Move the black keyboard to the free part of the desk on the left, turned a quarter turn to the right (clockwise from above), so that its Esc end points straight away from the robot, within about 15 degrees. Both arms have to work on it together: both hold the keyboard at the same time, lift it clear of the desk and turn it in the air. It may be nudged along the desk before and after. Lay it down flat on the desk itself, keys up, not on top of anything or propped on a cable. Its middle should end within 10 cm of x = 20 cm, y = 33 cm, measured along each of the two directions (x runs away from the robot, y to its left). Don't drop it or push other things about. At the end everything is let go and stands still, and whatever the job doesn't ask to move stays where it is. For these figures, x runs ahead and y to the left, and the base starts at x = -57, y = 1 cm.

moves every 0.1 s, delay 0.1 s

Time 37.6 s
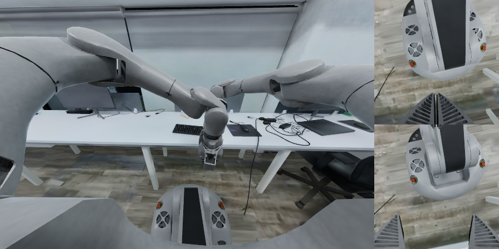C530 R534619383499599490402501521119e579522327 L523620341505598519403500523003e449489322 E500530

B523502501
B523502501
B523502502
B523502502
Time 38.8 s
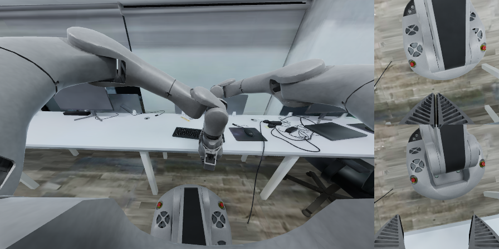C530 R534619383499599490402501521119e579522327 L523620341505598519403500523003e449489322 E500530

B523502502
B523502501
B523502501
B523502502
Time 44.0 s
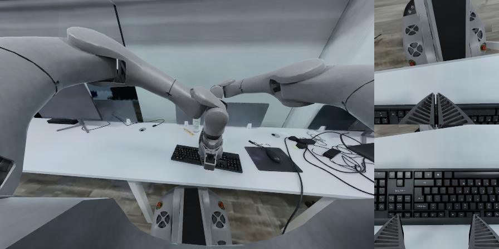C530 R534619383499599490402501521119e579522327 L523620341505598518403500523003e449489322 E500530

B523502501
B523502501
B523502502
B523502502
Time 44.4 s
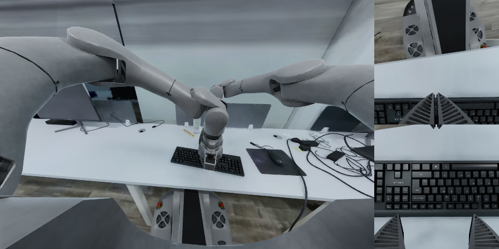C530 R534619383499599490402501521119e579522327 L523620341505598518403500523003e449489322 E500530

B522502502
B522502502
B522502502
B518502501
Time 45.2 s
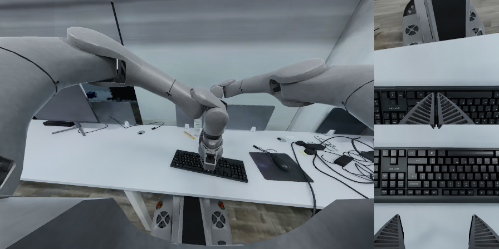C530 R534619383499599490402501521119e579522326 L523620341505598518403500523003e449489322 E500530

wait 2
R501506500 L500505500
R501511500 L500511500
R503521498 L501520499
R504527496e500501500 L502526498e515506501
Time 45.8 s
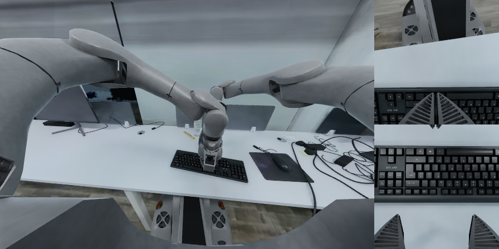C530 R533621383499600490402501521119e579523327 L523623341504598518403500523003e450490322 E500530

R504528496e499501500 L502527497e516506501
R499521500 L502522499501501500500
R498518500 L502518500
R502520498 L501518499
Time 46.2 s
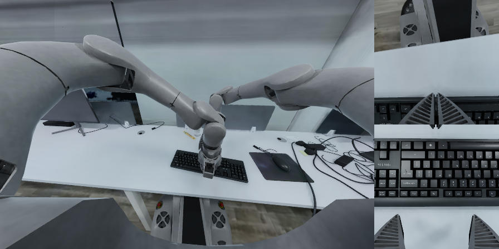C530 R534631382499600490402501521119e578525327 L524632340505598519403500524003e454493323 E500530

R502516497 L502514501
R501513496 L501511501
R501509496 L501507503
R501507496e503495499 L501505504
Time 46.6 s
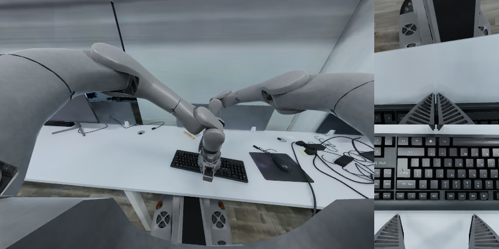C530 R534636381499599490402501521119e577527327 L524637340505598519403500524003e456496324 E500530

R502505496e504492499 L502503504
R498499498 L501503502
R498498498 L501502503
R498499497 L501501504
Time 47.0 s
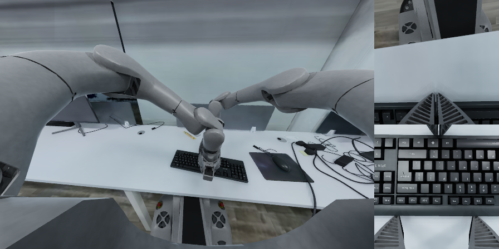C530 R534638380500599490402502520119e578526327 L524638342505598519403500524003e456497324 E500530

R498499496 L503500506
R498499494 L503499507
R497499492 L504498509
R497499491 L505498511
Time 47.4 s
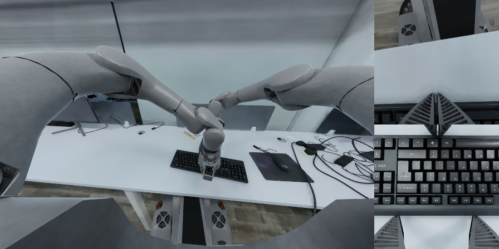C530 R534637379500600491402502521119e579523326 L524639341504598517403500525003e457498324 E500530

R496498491 L505495512
R496496491 L505492512
R496490491 L505485512
R495484492 L505478512
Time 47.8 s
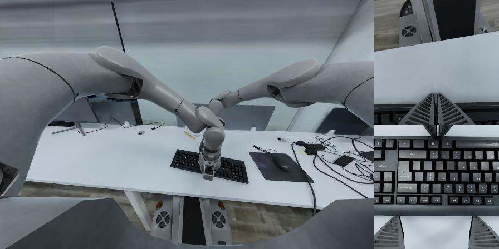C530 R535635379501600492402502521119e581521326 L525638341504599516403500525003e457497324 E500530

R494482492 L504476513503499499500
R494483492 L503477513503499499500
R494490492 L503484513503499499500
R493496492 L503490513503499499500
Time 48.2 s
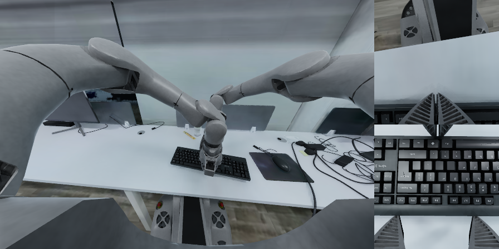C530 R535629379501600492402503522119e582517326 L525632341504599516403500525003e456494323 E500530

R493500491 L503494511503499499500
R493500491 L503494511503499499500
R493500491 L503494512503499499500
R493500492 L503494512503499499500
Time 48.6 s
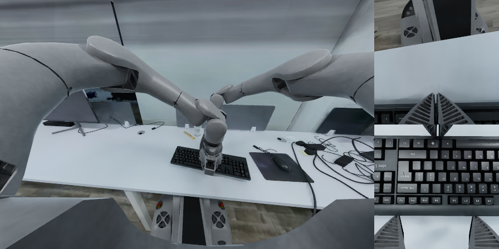C530 R535628379501600492402503522119e582516326 L525631341504599516403500525003e455493323 E500530

R493500492 L503495512503499499500
R493500492 L503495512503499499500
R491499491498501502500 L499493512503500499500
R488498490498503502500 L495492512503502499500
R484496489498505502500 L488491512503505499500
R482495489497506502500 L484490512503507499500
R478494488496509503500 L478489513503509499500
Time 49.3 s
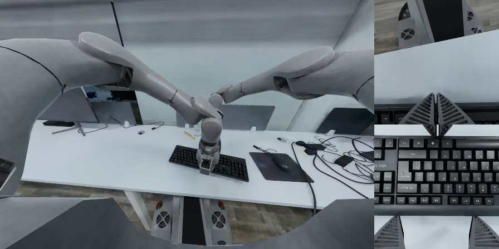C530 R533627378500600492404502528119e583515325 L520630341504599515405500530003e451491322 E500530

R475494488496511503500 L474489513503511499500
R471495488497512503500e493489501 L469489514503512499500
R469496488497512503500e491488501 L468490515502512498500
R475496490497508502500 L479491515502508498500
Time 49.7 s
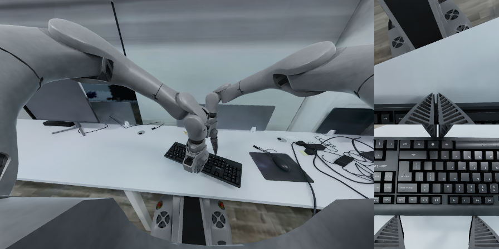C530 R526626376497599489410502543119e581513326 L508628341507599514411500546003e441487320 E500530

R475497490497509503500 L478493516503509498500
R471499489497512503500 L473494517503512498500
R472499490497510503500 L477494515502510499500
R471498491497510503500 L477494517502510499500
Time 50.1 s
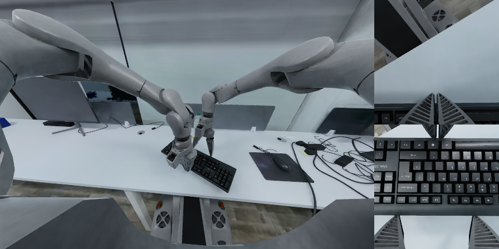C530 R520625375494599488418502557119e579511326 L496628343509599512420500559003e431485318 E500530

R468498491497512504500 L474495519503512498500e471502492
R470498490497510504500 L478495517502509498500
R469498490497510504500 L479495517502509498500
R466498491497512504500 L475495520502512498500
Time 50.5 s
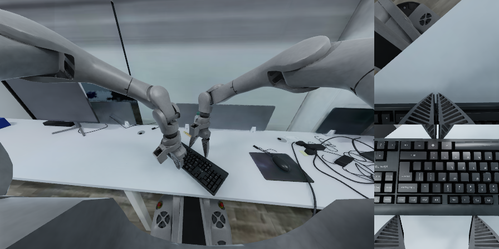C530 R513625374490599487428502569119e577510326 L485627347511599511430500572004e422486315 E500530

R468498492498509504500 L480495517502509498500
R468498492498509504500 L481495517501509498500
R465498492497512505500 L478495520501512498500
R468498493497510505500 L483495518501509498500
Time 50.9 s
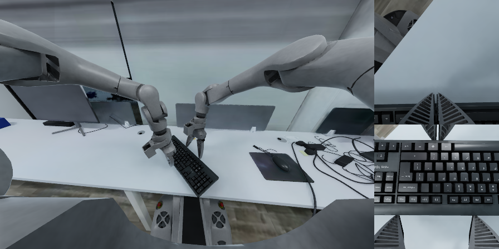C530 R505625374486598488440501580119e574510327 L473628352513599509443500582004e414487312 E500530

R469499493498510504500 L486494518501509497500
R466499495498512504500 L482494522502512497500
R468498494498509504500 L487495518501510497500
R468498495498509504500 L489495519501510497500
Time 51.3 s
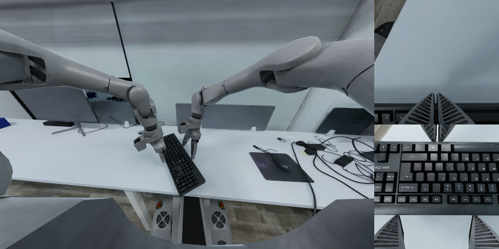C530 R497625374481598490454501589119e571511327 L461627357513599506456500590004e409488309 E500530

R465498497498512505500 L486495524502513497500
R467498496498510505500 L491494520502511497500e493501496
R468498497498510504500 L494493520501511496500
R464498498498512504500 L489495523501514496500
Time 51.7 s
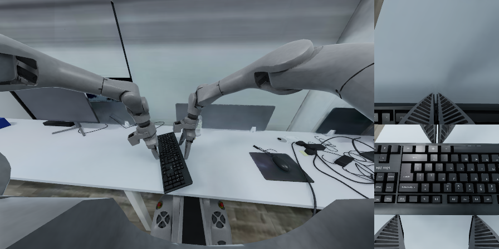C530 R489625375477597492468500595119e567513328 L451627364513599505470500595004e407488307 E500530

R466498497498510505500 L492495520501512496500
R467497499499510505500 L493494520501512496500
R464496501499511505500 L489495523500514497500
R466496500499509505500 L491496519500513497500
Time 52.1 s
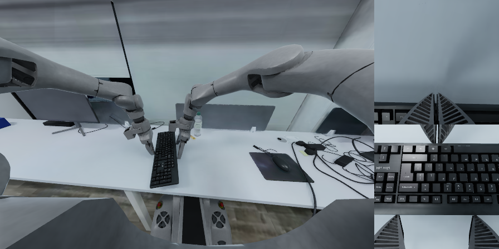C530 R480625377474596496485500599119e563515328 L442627373514599503485499599004e406490307 E500530

R466498500498510505500 L492498519500513497500
R463498501498511505500 L489499521500514497500
R469498499499508504500 L495500515500511497500e514503511
R473503498499506504500 L499507510499509497500e517505513
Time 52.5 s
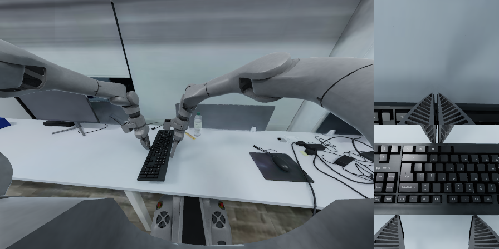C530 R471626380470596500500500600119e557519328 L433627381515599500501499600004e408493310 E500530

R475507502500506504500 L502507514500509498500
R477507501500504504500 L504508510500508498500
R481508496499501503500e492517498 L508512501499505498500
R485508496e494516498 L512512499499503497500
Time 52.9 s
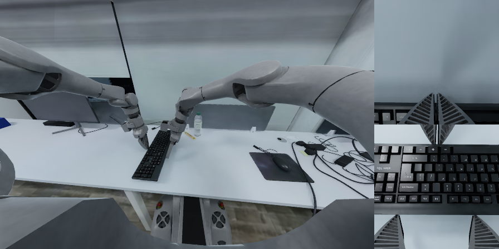C530 R467629381469595503507500600119e553523328 L428630386514599499509500600004e413496315 E500530

R487510495 L514511499500502497500e511504507
R488505497 L514507499500502497500e512500506
R487502498500499503500 L515502501500502497500
R487502500501499503500 L515502502500502497500
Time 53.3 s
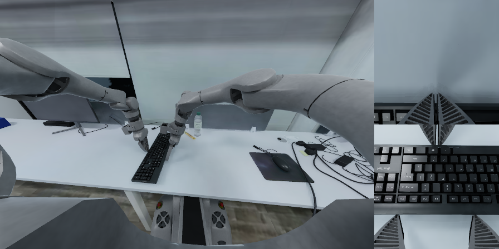C530 R466633381469595502508501600119e551528328 L428634385514599498510501600004e416498317 E500530

R486503498500499503500 L514506499500502497500
R487503498500499503500 L515507499500501497500
R487503498500499503500 L515507498500501497500e509502505
R487501498500498503500 L514504498500502497500e510500504
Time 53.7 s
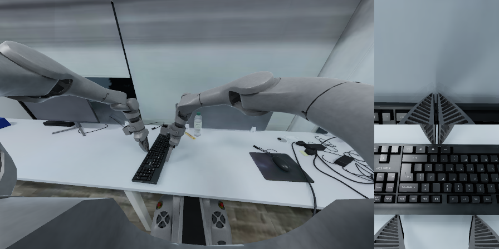C530 R466636381470595502509501600119e551529327 L428637386514599498510500600004e417499318 E500530

R487498499501498503500 L515499500500503497500
R488497500501499503500 L516497501500502496500
R488496498500499503500 L516498500500501496500
R488496497500499503500 L516499498500501497500
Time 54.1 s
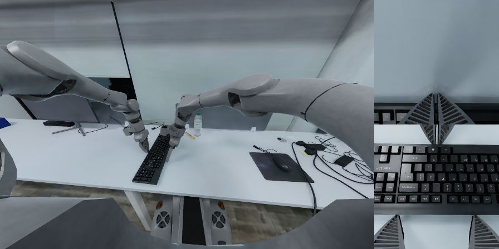C530 R466637381470595503509500600119e551530327 L427637386514599499511500599004e419499319 E500530

R488496497500499503500 L516499498500501497500
R488496497500499503500 L515499498500501496500
R488495498500499503500 L515498499500501496500
R488495498500499503500 L516498499500501496500
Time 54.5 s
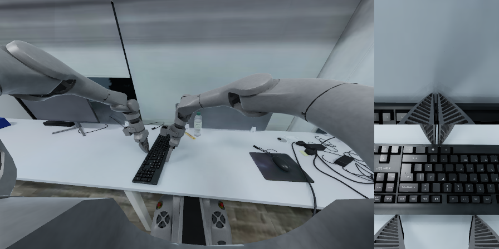C530 R466637381470595503509500600119e551530327 L427638386514599499510500599004e419499319 E500530

R488495498500499503500 L516498499500501497500
R488495498499499503500 L516498499500501497500
R488495498499499503500 L515498499500501497500
R487496498500499503500 L515499499499501496500
R487496497501498503500 L515499498499501496500
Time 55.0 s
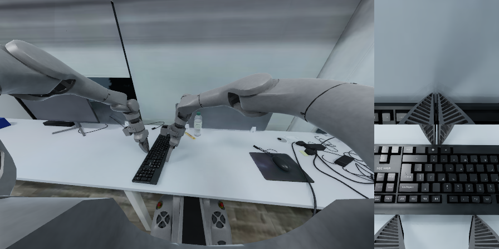C530 R466637381470595502509501600119e550530327 L427637386514599499510500599004e419499319 E500530

R488496497500498503500 L515499498500502497500
R491497497500499503500 L513499499500502497500
R492498497500499504500 L510500500500501497500
R494499497500499504500 L506500501500501497500
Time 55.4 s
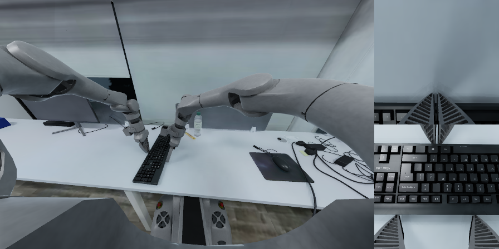C530 R467637381470595503508500600119e551530327 L428638386515599498510500599004e419499319 E500530

R497499496499499503500 L503501500
R499499496 L501500501
R502499496 L498499501
R505494497 L496494501
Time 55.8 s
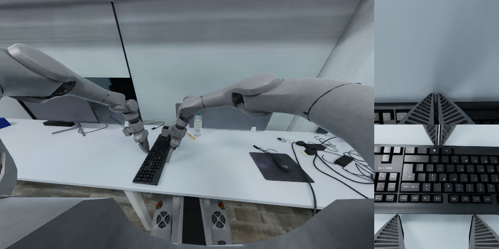C530 R467638380467594502507500600119e554530328 L428638386517599498511500599004e418500319 E500530

R507487500 L494490500
R504479502 L496481501500501500540
R502473502 L497475501500501500540
R501469501 L499470501501500500540
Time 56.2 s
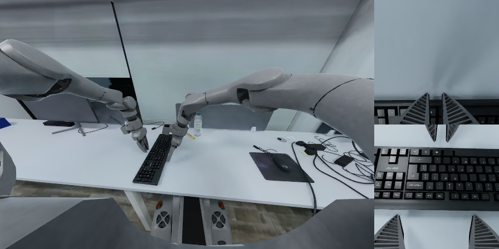C530 R468633379466594502507501600119e557526328 L426633386517598498511500599030e417498317 E500530

R501466501 L500468501501500500540
R501470501 L500471501500500500540e503481494
R501475502e503491500 L500476501500500500540e504485496
R501486501e502498500 L501486502501501500539
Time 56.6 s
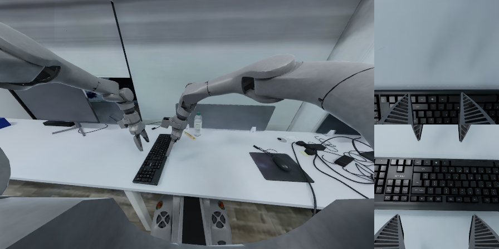C530 R468621379466594502507501600119e559520329 L426622386517598498511500599088e416491315 E500530

R503496501 L502494501501501500525
R503501500 L501500499500500500510
hold
hold
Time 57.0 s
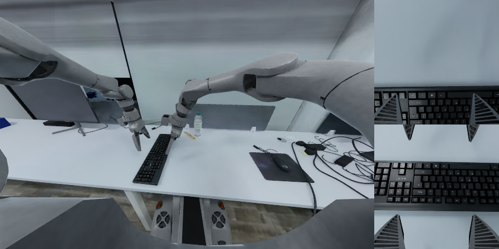C530 R468619380466594502507501600119e559519329 L426619386517599498512500599118e417489314 E500530

hold
hold
hold
hold
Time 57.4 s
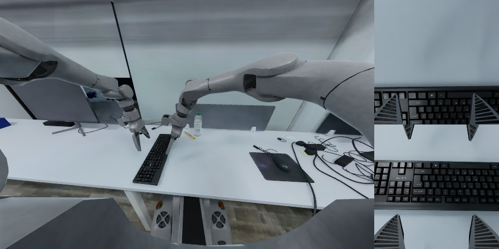C530 R468619380466594502507501600119e559519329 L426619386517599498512500599118e417489314 E500530

hold
hold
hold
hold
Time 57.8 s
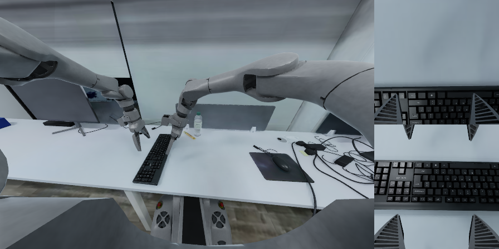C530 R468619380466594502507501600119e559519329 L426619386517599498512500599118e417489314 E500530

hold
hold
hold
hold
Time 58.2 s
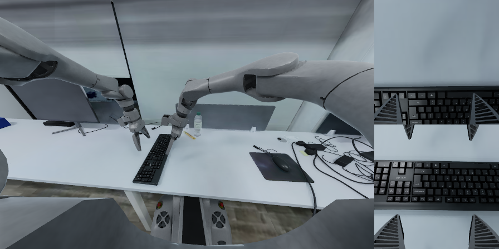C530 R468619380466594502507501600119e559519329 L426619386517599498511500599118e417489314 E500530

hold
hold
hold
hold
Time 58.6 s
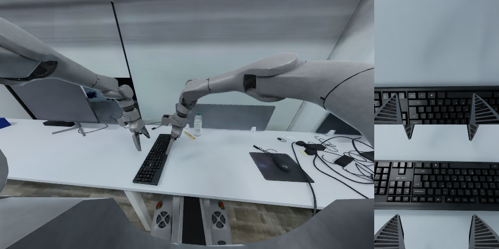C530 R468619380466594502507501600119e559519329 L426619386517599498511500599118e417489314 E500530

done
